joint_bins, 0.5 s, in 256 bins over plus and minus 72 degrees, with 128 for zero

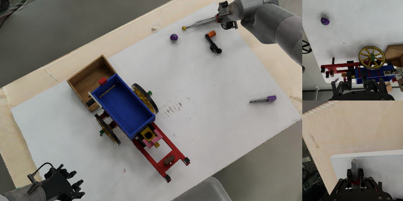R joints 75 33 -133 -30 -137 -3 -31, 606 -464 27, 41 -12 -90, -88 20 -42, 16. L joints -110 69 129 -114 129 -26 42, 349 187 194, 9 -50 -86, 99 17 0, 21. Camera 189 64 1038, 27 -16 -95, -51 -86 0

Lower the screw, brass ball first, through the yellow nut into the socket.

137 133 126 117 126 124 127 0 128 128 128 128 128 128 128 72
